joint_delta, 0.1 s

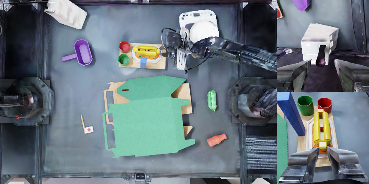R joints -38 4 41 -98 -22 76, 200 -84 67, 10 70 -70, 99 -13 0, 14. L joints 97 4 19 -38 72 -147, 369 380 152, 5 -58 -81, 26 79 -55, 41. Camera 2 4 852, 4 1 -100, 0 -100 -1

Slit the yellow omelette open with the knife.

R500500500500500500491 L495513515496486510499
